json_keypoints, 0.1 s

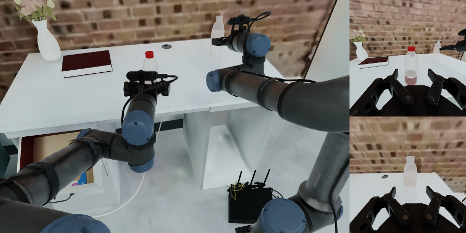R 715 -346 135, 94 3 -34, 2 -100 -1, 88. L 455 22 137, 97 -20 -15, -20 -98 1, 87. Camera -272 73 603, 73 -14 -66, -19 -98 0
{"right": {"points": [602.2, -349.5, 175.3, 713.7, -292.5, 135.3, 716.3, -400.1, 133.9]}, "left": {"points": [338.9, 45.7, 155.2, 444.5, -30.4, 137.8, 465.7, 74.5, 136.7]}}

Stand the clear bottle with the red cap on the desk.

{"done": true}
